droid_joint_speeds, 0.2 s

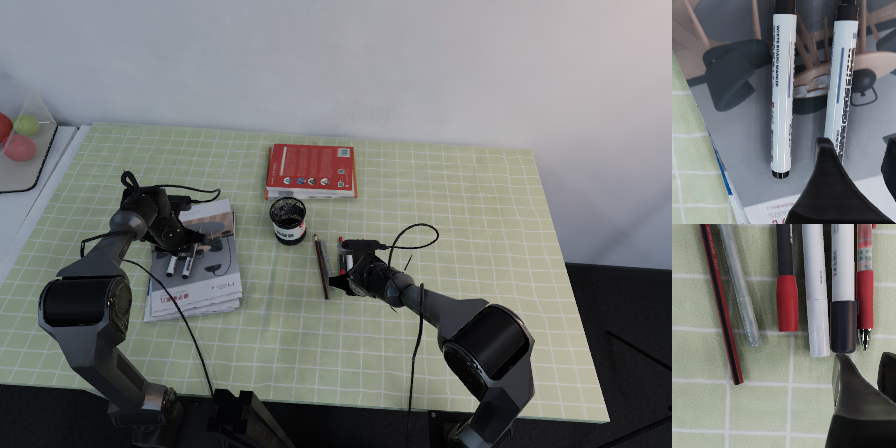R joints 43 99 -60 -20 37 50, 302 -80 56, 33 2 -94, 7 -100 0, 18. L joints 7 100 -70 -2 62 6, 338 337 87, 8 -1 -100, 2 -100 1, 29. Camera -98 -43 910, 55 3 -83, 8 -100 2

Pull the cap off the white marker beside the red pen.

[-0.06, 0.27, -0.06, -0.18, -0.23, 0.13, 0.93, 0.00, 0.00, 0.00, 0.00, 0.00, 0.00, 0.70]
